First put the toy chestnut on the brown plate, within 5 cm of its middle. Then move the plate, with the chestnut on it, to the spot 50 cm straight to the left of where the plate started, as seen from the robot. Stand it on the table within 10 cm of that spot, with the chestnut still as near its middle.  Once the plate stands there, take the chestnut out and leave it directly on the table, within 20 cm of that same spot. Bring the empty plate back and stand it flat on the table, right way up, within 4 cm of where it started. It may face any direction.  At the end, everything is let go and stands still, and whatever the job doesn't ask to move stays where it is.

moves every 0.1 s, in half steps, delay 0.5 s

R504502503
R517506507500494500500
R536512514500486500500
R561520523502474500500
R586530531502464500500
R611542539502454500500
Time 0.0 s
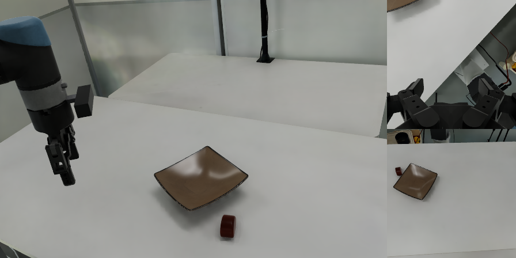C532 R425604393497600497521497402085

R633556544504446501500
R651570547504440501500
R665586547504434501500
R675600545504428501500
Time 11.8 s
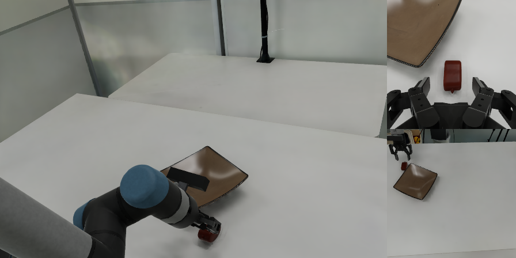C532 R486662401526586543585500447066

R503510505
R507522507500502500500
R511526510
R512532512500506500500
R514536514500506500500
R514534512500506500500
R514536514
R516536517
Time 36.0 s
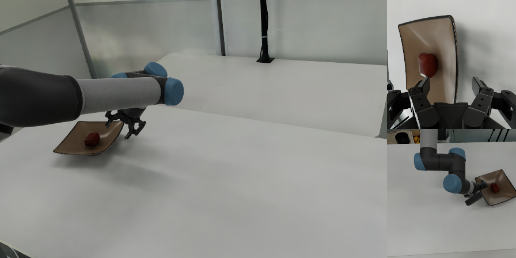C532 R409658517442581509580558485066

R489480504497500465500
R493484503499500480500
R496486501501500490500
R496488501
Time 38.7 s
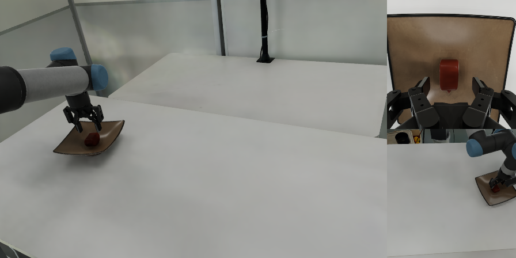C532 R384657523500600500598500482066

hold
hold
R500510500500500500492
R498522500500502500492
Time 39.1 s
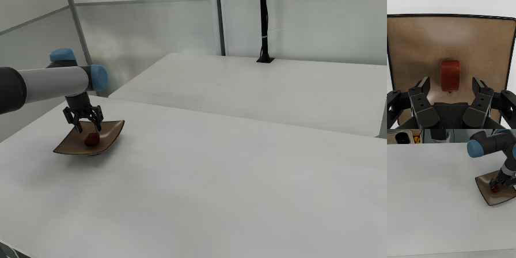C532 R384658523500600500598500482066

R496532499500502500492
R496542499
R496546499
R496548499
R496544499
R496538497
R496528497
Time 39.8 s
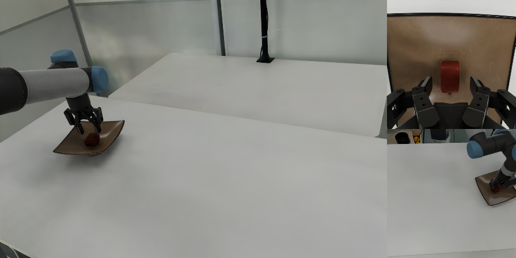C532 R384660523500600500598500481058

R496520497
R496514497500502500460
R496510499500502500460
R496506499500502500460
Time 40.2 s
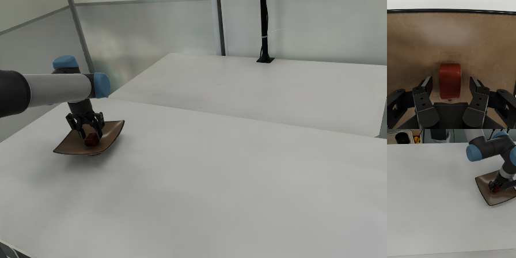C532 R384665523500600500598500481058

R496502499
R498500500500500500460
R500498500500500500469
R500498500500500500471
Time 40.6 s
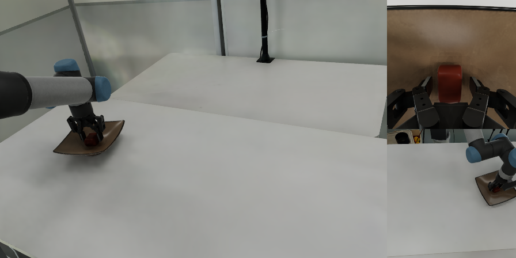C532 R384667523500600500598500481058

R500498500500500500471
R500498500500500500471
hold
hold
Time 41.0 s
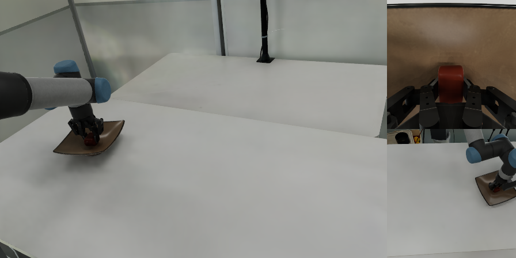C532 R383668522500600500598500480029

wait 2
R500492500
R502484500
R500474500
R500462498
R493440467
R486420433
R479408400
R474402377
R472400364
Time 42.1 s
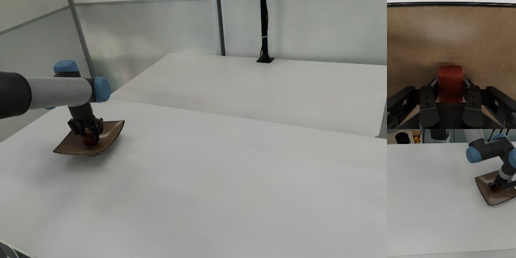C532 R383667522500600499598500480029

R471400358
R478424390
R485446423
R492468456
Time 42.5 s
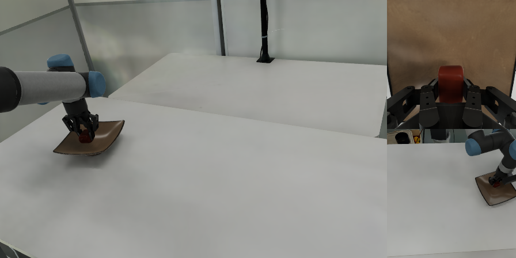C532 R381658514500600499598500480029

R497482479
R500490490
R501494496
R500496498
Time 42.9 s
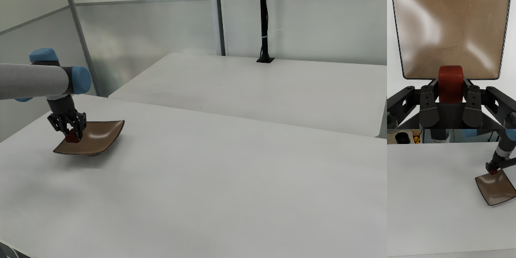C532 R378647499500600499598500480029

hold
hold
hold
hold
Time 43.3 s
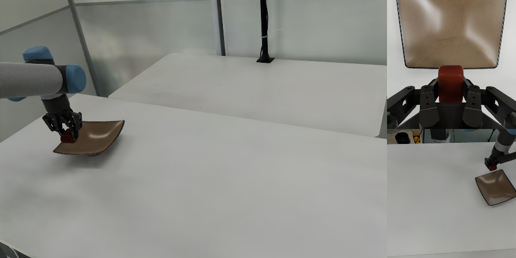C532 R378646496500600499598500480029

hold
R498526486
R490578448
R482628406
R478638393
R481608410
R487570437
R493538465
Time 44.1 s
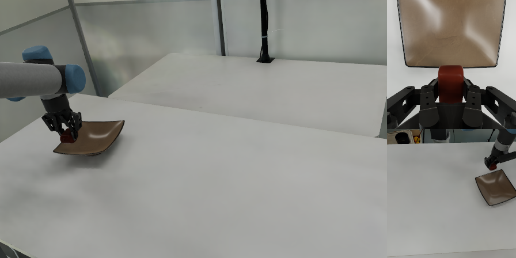C532 R378647495500600500598500480029

R496518483
R497508491
R498502498
hold
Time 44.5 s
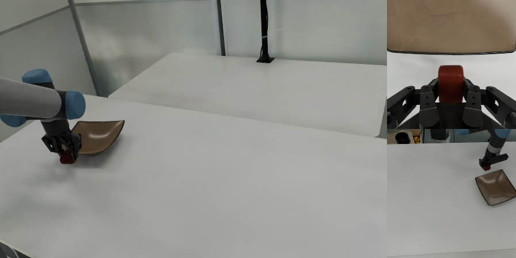C532 R375662483500600500598500480029

hold
R500496502
hold
hold
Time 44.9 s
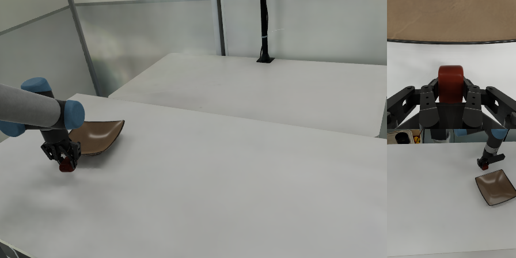C532 R375664481500600500598500480029

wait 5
R500514500
R500526500
R500534500
R500544498
R500550498
R499550496
R499544496
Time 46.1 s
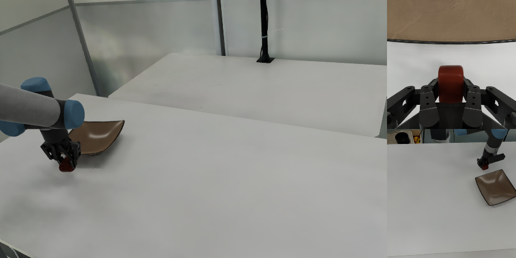C532 R375664482500600500598500480029

R499538496
R499530496
R499524496
R499518496498500500529
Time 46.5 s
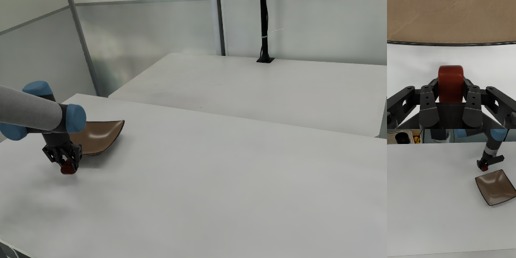C532 R375669482500600500598500480029

R499514496498500500529
R499512496498500500529
R501510496500500500529
R501510496500500500524
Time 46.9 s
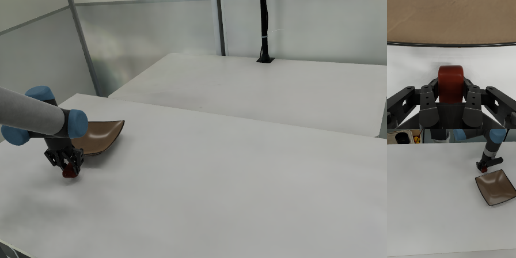C532 R375671482500600500598500480029

R501508496500500500509
R500504498
hold
hold
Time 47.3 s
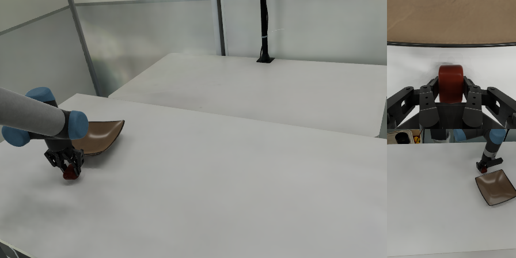C532 R375672482500600500598500480054

hold
hold
hold
hold
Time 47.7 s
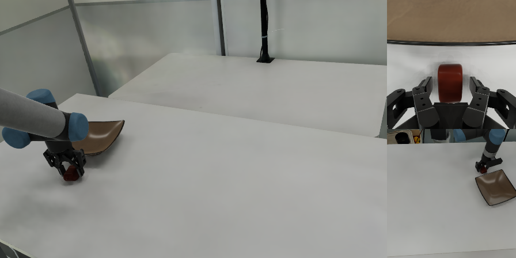C532 R375673481500600500598500480058

R500486500
R502474500
R504452503
R505434505
R528414527504500517474
R550402546507500531474
R573396566511500548474
R589394580514500557490
R598394588515502563488
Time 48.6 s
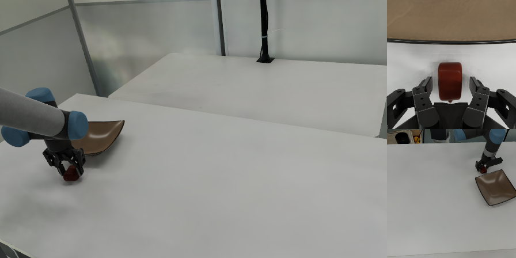C532 R375670481500600500598500480058

R603394592514502565500
R607396593514502565500
R609398593516502567500
R584422571513500550500
